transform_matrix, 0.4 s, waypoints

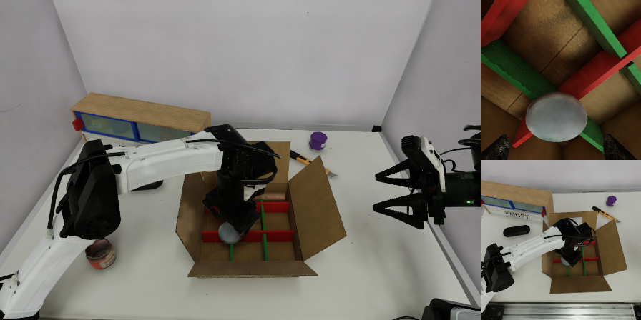R 188 -278 274, 31 86 -42, -94 34 1, 78. L 243 2 83, -1 -1 -100, -67 -74 1, 82. Camera -183 -18 678, 74 0 -67, 2 -100 2
right matrix: -0.154 -0.940 0.305 0.188 -0.390 0.342 0.855 -0.278 -0.908 0.013 -0.419 0.274; gripper: 0.078
left matrix: 0.742 -0.671 -0.012 0.243 -0.671 -0.742 -0.006 0.002 -0.005 0.012 -1.000 0.083; gripper: 0.082

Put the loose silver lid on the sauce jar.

left matrix: 0.742 -0.671 0.007 0.245 -0.671 -0.742 -0.016 -0.001 0.016 0.007 -1.000 0.070
